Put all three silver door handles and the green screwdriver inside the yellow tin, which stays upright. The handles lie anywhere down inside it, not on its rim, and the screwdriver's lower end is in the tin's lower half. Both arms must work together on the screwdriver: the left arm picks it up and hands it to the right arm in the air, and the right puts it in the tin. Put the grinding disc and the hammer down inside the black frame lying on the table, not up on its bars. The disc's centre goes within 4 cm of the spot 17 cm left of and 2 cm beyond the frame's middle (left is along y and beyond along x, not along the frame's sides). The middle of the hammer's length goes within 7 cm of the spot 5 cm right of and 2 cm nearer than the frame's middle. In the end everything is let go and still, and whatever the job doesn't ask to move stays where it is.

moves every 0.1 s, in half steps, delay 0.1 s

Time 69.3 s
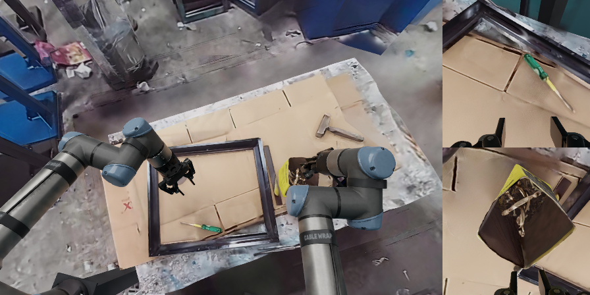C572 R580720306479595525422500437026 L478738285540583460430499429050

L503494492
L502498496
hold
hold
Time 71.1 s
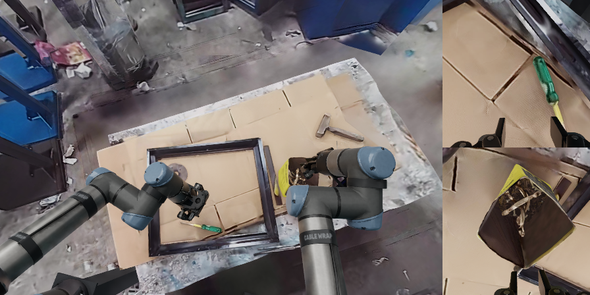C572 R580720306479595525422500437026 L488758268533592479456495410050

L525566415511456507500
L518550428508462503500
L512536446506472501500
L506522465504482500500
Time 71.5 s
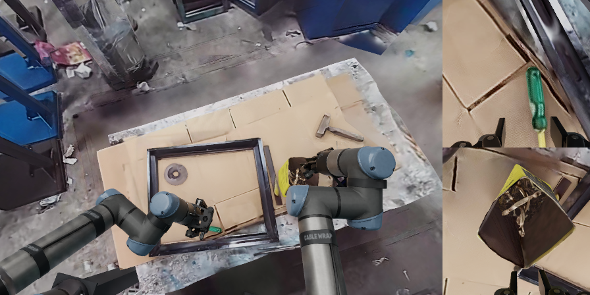C572 R580720306479595525422500437026 L492766257533594490474498403050

L502514480502490500500
L501508490
L500504496
hold
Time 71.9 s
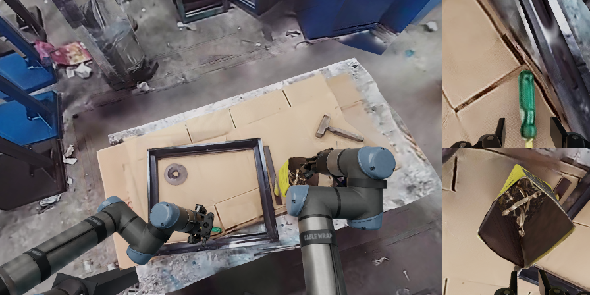C572 R580720306479595525422500437026 L492768254534594493480500402050

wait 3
L498514500
L498538498500498500500
L496552496
L496546498
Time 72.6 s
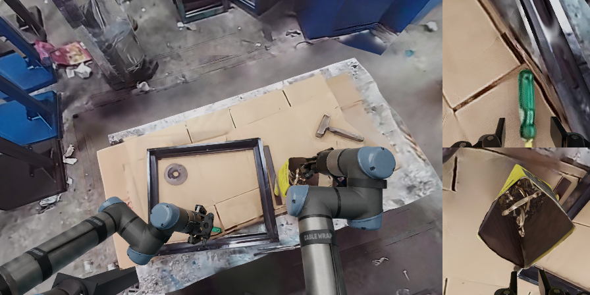C572 R580720306479595525422500437026 L492770254534594493480500402050

L498532498
L498518498
L498510500
L498504500
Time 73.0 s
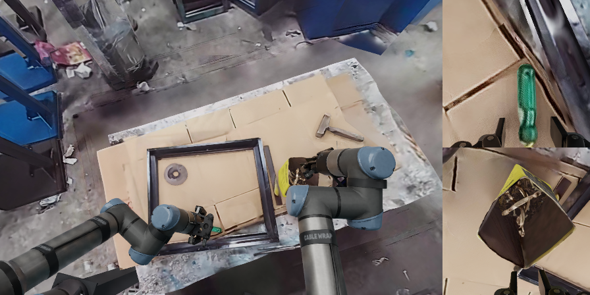C572 R580720306479595525422500437026 L492775253534594493481500402050

hold
hold
hold
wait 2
L502500500500500500460
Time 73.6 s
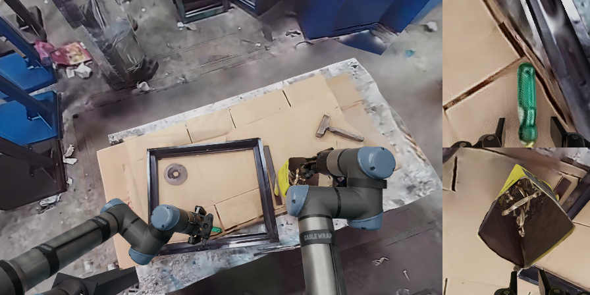C572 R580720306479595525422500437026 L492775254534594493481500402050

L502500500500500500460
L502500500500500500460
hold
L502500500500500500460
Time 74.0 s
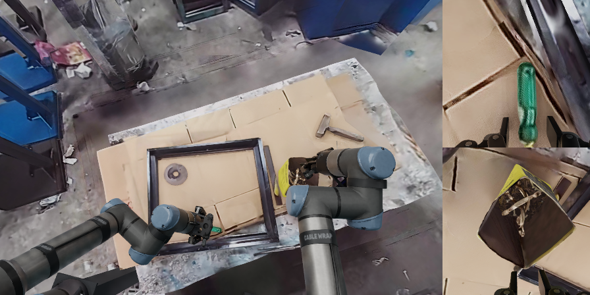C572 R580720306479595525422500437026 L492775254534594493481500402036

L502500500500500500471
L500500500500498500479
L500500500500498500480
L500500500500500500480
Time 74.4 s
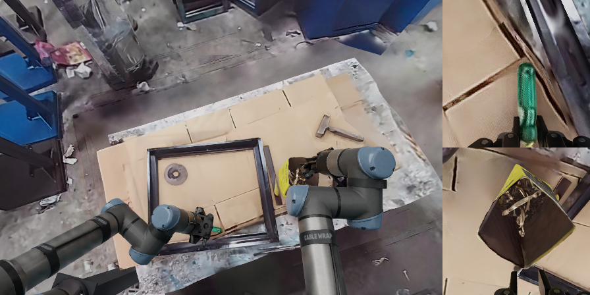C572 R580720306479595525422500437026 L492775253534594493481499402021

hold
hold
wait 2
L498476502
L496454502500502498490
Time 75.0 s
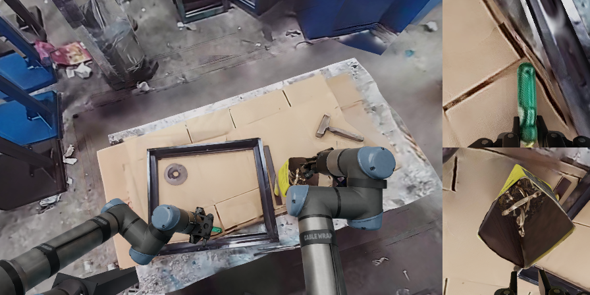C572 R580720306479595525422500437026 L492775253534594493481500402021

L486424516499514492490
L477400527498526486490
L468394538496538480490
L461392547493546477490
